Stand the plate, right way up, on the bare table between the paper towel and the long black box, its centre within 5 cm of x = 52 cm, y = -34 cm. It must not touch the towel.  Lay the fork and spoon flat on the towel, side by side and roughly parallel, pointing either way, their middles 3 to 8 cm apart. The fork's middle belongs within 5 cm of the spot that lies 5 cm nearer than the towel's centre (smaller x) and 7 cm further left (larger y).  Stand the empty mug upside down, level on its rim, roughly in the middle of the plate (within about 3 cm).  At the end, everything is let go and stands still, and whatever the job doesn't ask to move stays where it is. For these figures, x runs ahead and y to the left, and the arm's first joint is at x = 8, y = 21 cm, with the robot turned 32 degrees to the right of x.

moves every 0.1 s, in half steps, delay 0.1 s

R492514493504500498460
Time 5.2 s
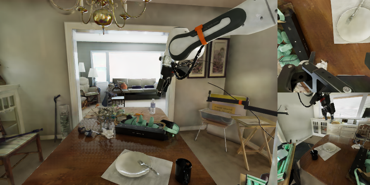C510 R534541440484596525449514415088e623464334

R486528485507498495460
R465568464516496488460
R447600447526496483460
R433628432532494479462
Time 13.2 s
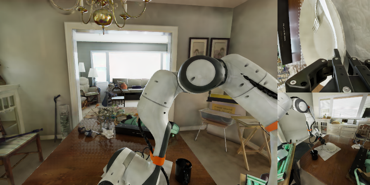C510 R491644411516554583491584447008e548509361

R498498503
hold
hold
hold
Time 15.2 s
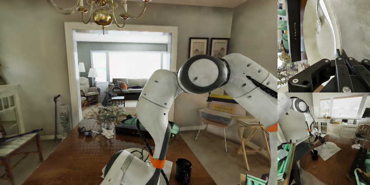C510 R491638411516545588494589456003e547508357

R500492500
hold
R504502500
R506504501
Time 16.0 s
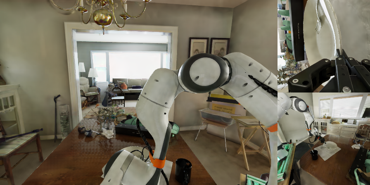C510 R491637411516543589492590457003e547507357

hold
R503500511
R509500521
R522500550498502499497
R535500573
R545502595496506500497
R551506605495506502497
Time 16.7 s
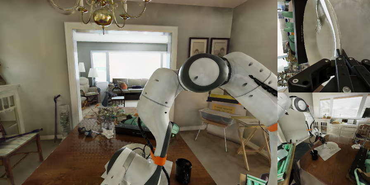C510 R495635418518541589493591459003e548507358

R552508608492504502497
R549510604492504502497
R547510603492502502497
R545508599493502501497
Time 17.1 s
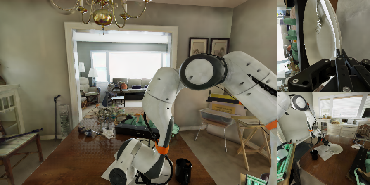C510 R503635435521541589491591460003e551506365

R542508600493502501497
R541508602493502501497
R537512597493502501497
R531514596492502502497
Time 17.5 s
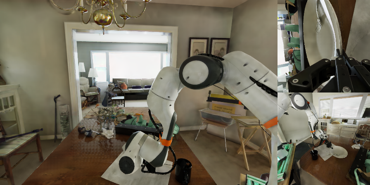C510 R513635452524541588489591460003e554505371

R513528567490500501497
R498542540487498502497
R486552520486496501497
R479558509487496499497
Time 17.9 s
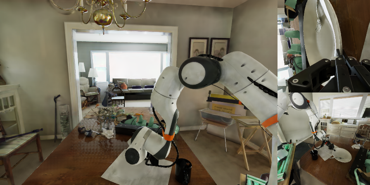C510 R517636460525543587487590459003e556506374

R479554509489496499497
R481548512489496499497
R481538512491496500497
R483532513491498500497
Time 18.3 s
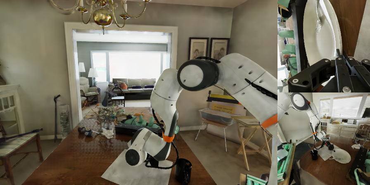C510 R516640459524546586487589456003e556507375

R485528514494498499497
R486526513494498499497
R486526513492498498497
R489524512494498499497
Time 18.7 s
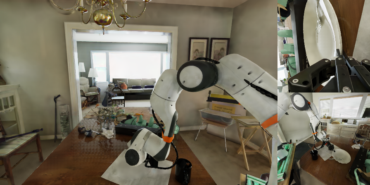C510 R515641460523547585487588455003e556509376

R492518509
R495510504
R497504498
R496498495
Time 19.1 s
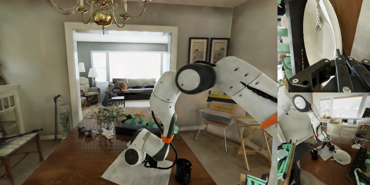C510 R515643461523548584487587453003e555511377

R498496495
R502496497
R504496498
R504496498
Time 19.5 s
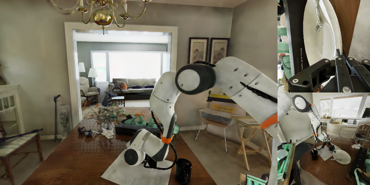C510 R514644461523549584487587453003e555511377

R504494498500500500523
R504494498500500500523
R504496498500500500521
R505498498501500498511
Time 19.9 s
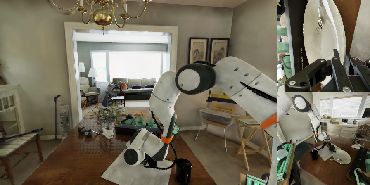C510 R513643461523549584487587453019e555511377

R506500497
R507502495
R507502495
R506502497
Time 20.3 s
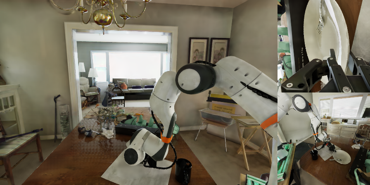C510 R514643461523548584487587453025e555510377

R505502496
R502502497
hold
hold
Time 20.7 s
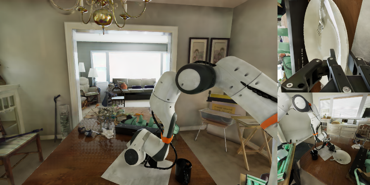C510 R515643461524548584488588453025e555510377

hold
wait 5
R498498492
R496496486
R492492466
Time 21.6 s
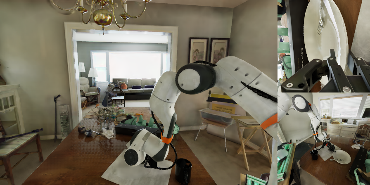C510 R514643461523548585488588453025e555510377

R487486449
R489480434496506502514
R491474426495510504514
R512456435482526511511
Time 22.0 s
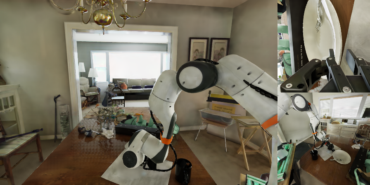C510 R511641453523549584488587453038e555507374

R531440446472540514500
R547426458461550517500
R553418463455552518500
R555420464451552521500
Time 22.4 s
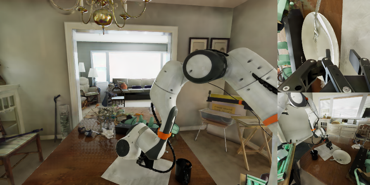C510 R515634446535559573473581448040e559500372

R551424462450552522500
R550432457449552524500
R546438455451552525500
R547444453453552526500
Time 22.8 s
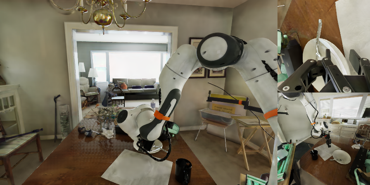C510 R524622441547576545450564442040e571488373

R550446453454552524500
R555450451453554522500
R559452449453554522500
R560458447455554523500
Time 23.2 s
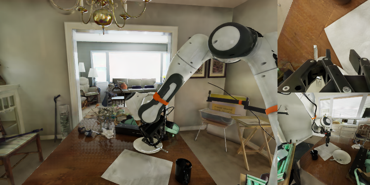C510 R532614434545588512427544448040e581482372

R560462447455554523500
R564468444455554523500
R564470444457554524500
R567474444457554524500
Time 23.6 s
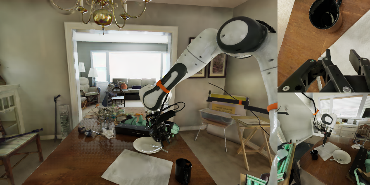C510 R544609424533591475409524466040e590477372

R567474444457554524500
R567476446457554524500
R566476448459556523500
R560476456462552522500
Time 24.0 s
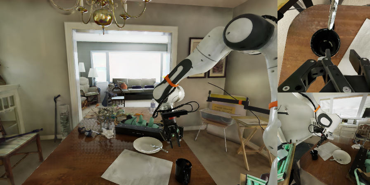C510 R556607415514584448401510490040e597474371

R552476461468548521500
R535478474476536518500
R523480483483526513500
R506482494491516511500
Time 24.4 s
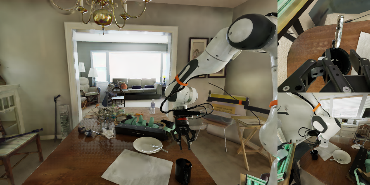C510 R564606409497576435400504508040e602473372

R496484502496510507500
R491486508499506506500
R491486511502504505500
R491488511502504505500
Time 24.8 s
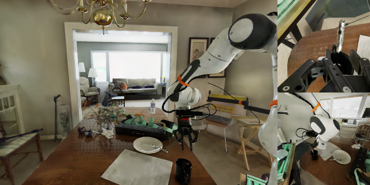C510 R565606407494574433401502512040e603473371

R491488511502504505500
R494490510
R497492510
R499496506
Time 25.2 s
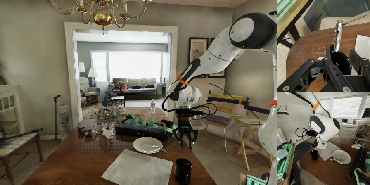C510 R564604408492574434401501513040e604473371

R498498503
hold
hold
hold
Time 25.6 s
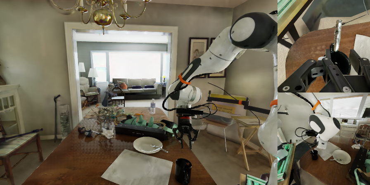C510 R564604408491574434401500514040e604473370

hold
hold
R500502504
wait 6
R498510495
R496514486
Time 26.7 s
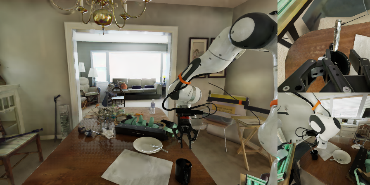C510 R564604409491574434401500513040e604473371

R490530469
R486546451
R484560438
R485570434505502498500
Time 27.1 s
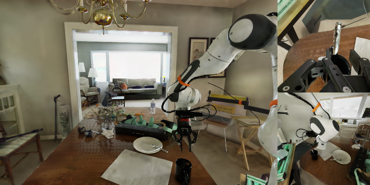C510 R562608404491572432401500513040e603474372

R489564443505502498500
R493556452507502499500
R497540469507502499500
R499530477507502499500
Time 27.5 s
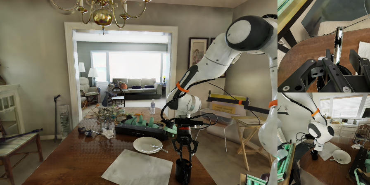C510 R561615397491572431401501514040e602474373

R501520487509500500500
R500516491509500500500
R499512493509500500500
R499512493508500502500
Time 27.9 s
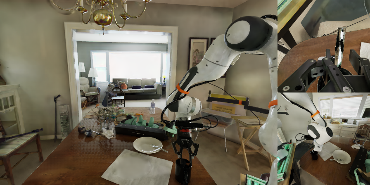C510 R560616396490572431401501515040e601475374

R501510494508500502500
R501510494507500499500
R503508495507500499500
R502502497
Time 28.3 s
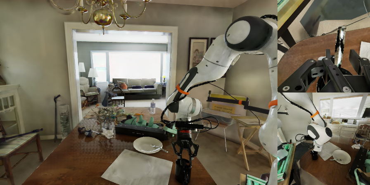C510 R560618395490573433401500515040e601475373

R503498499
R504494500
R503492502
R502494501
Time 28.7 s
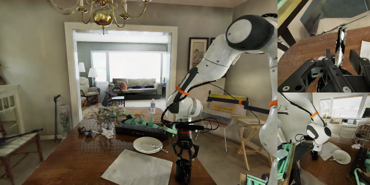C510 R560618395490574434401500515040e601474372

hold
hold
hold
hold
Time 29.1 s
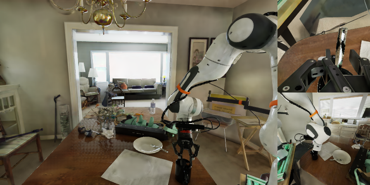C510 R561618395490575434401500515040e601473371

R500502500497498501460
R500502500497500501460
R500502500498500499463
R500502500498500499474
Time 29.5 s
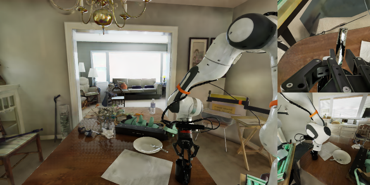C510 R561618395490575434401500515016e601473371

R500502500498500499484
R500502500498500499484
R498488499498500499484
R499474497
R499436493
R497400489
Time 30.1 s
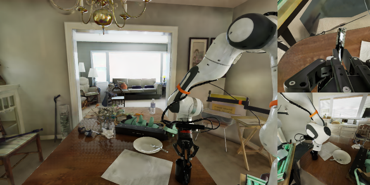C510 R561617394490574434401500514015e602472369

R494368490
R493352492504500500490
R478378506515490502490
R467412518523482504490
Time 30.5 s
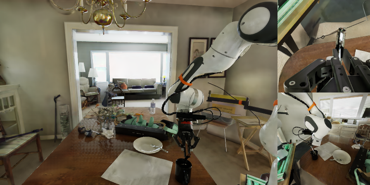C510 R560602393490574433401498512015e604469361

R446460534532470509490
R436494549539458513490
R430526562545450514490
R431542569548448516490
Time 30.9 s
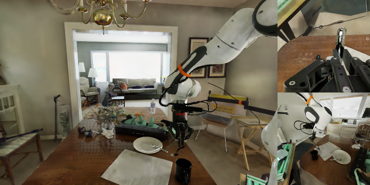C510 R550596399495584447401490494015e604466353

R434556568547446518490
R437568566547446518490
R446584559547446518490
R452596551549446519490
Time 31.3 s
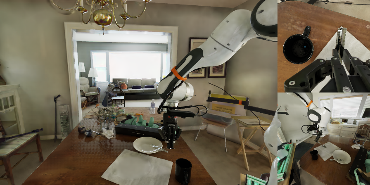C510 R541603406497594465406486469015e601467354

R460606542548444520490
R464612535546444519490
R466614531546444519490
R464616530546444519490
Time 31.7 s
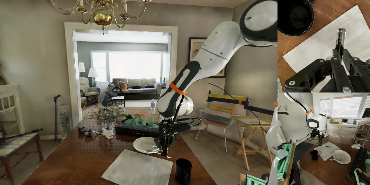C510 R535618413494599488419488442015e596471361

R466612527543450518490
R467608525538454517490
R473596519529464514490
R475586516522472510490
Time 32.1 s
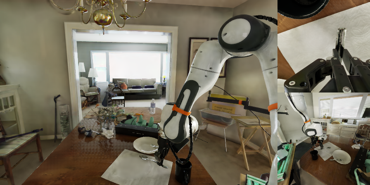C510 R532634416486599507436496423015e587478371

R481568512512482507490
R481554512509488505490
R479536513507492504490
R480524514505494503490
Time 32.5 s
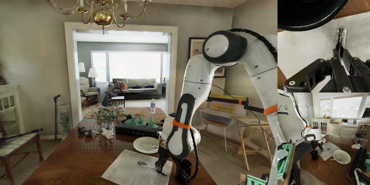C510 R531646417483598511442499419015e579486378

R480512511504496505490
R482506511502496504490
R483504509
R486504508
